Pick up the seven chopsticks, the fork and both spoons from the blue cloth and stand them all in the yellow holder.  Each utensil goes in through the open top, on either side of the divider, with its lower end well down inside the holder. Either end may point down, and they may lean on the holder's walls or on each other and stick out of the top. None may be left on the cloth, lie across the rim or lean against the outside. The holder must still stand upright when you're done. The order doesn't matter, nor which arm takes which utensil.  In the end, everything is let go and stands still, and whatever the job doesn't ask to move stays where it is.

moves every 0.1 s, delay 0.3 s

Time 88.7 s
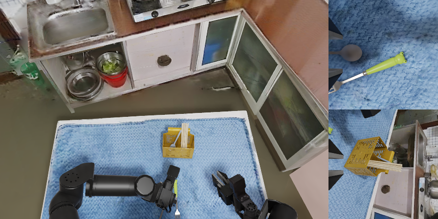C561 R550766322460550577589500546018e632698233 L498811304501600505594500465046e418728295

hold
hold
L500514504498500501500
L500528508496499501500
L499529507496499502500
L498523503497500502500
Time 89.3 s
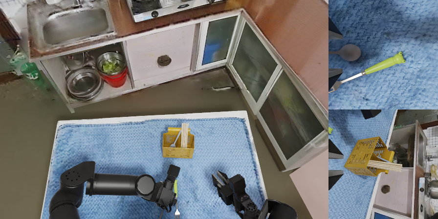C561 R550766322460550577589500546018e632698233 L499813304502600504594500465046e420728296

L500515501
L499511500
L500506499
L499504499
L500502499500500500460
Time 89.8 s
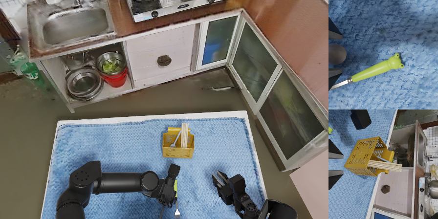C561 R550766322460550577589500546018e632698233 L499823307500600500594500466046e424730297

L500501499500500500460
L500501499500500500465
L500501499500500500468
L500501499500500500468
L500501499500500500468
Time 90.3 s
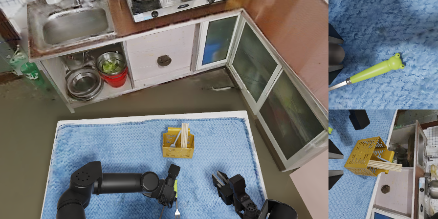C561 R550766322460550577589500546018e632698233 L499823307499600500594501465033e424730296

L500490502501500499490
L500479505
L501466517508500496490
L502459526515501492490e475490494
L502458530517501491490e473491492
L503459532517501490490
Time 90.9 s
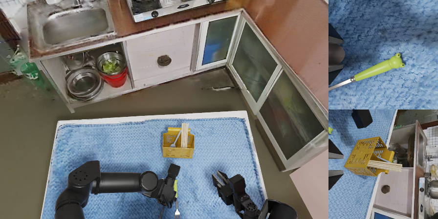C561 R550766322460550577589500546018e632698233 L499817308502600504594500465033e421728296

L503459535517501490490
L501459538517501491490
L502460538518501491490
L502460538518501491490
L502461538517501491490
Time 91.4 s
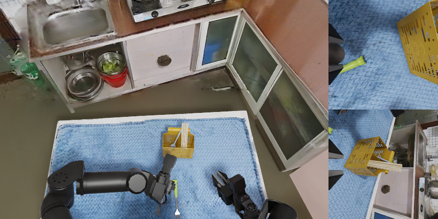C561 R550766322460550577589500546018e632698233 L501797325520592533592494461033e410723294

L501461540518501491490e487500491
L501462539518501491490e489503490
L501465537517501490490
L501464538517501490490
L500464538517500491490
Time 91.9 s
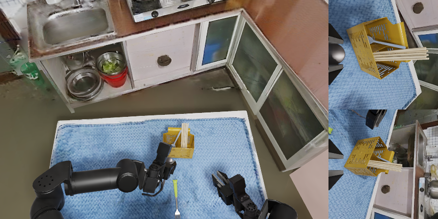C561 R550766322460550577589500546018e632698233 L503778344536573559589491456033e403720291

L500464538517500492490
L500465538517501491490
L499464538517501491490
L498464536516500492490
L499464530515500492490e504511499
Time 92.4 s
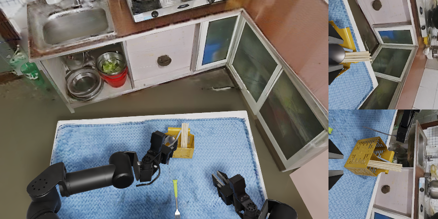C561 R550766322460550577589500546018e632698233 L506759363549543575586489450033e401721289

L500466524514501493490e505512498
L499482513507500495490
L499494505
hold
L499498501
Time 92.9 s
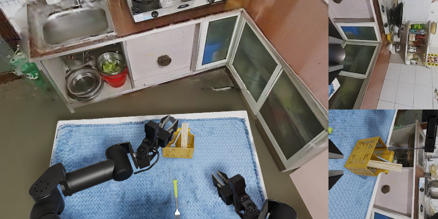C561 R550766322460550577589500546018e632698233 L507744376555518582584490446033e402724288

L499498501
hold
hold
hold
hold
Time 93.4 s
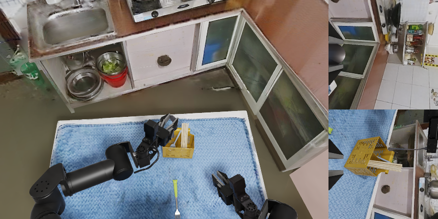C561 R550766322460550577589500546018e632698233 L507744376555518582584490446033e403725288

L500514498
L500529496501500500490
L501528495
L501529495500500501490
L501531496
L502540494500500501490
L501539494501500501490e510524490
L501539494e511525489
